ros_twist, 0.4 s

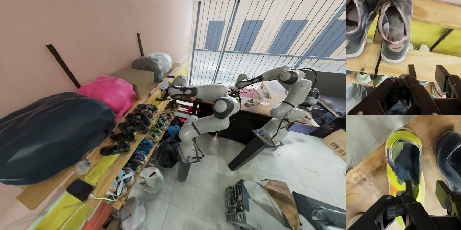R 608 -431 154, 3 -9 -100, 95 33 0, 40. L 416 645 369, 36 50 -79, 90 -42 14, 36. Camera -481 698 968, 72 -13 -69, -18 -98 0

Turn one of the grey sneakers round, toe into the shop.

right_twist: {linear: {x: 0.018, y: -0.017, z: -0.089}, angular: {x: 0.16, y: 0.06, z: 0.01}}
right_gripper: {position: 0.040}
left_twist: {linear: {x: 0.054, y: 0.171, z: -0.083}, angular: {x: 0.40, y: -0.39, z: 0.14}}
left_gripper: {position: 0.036}
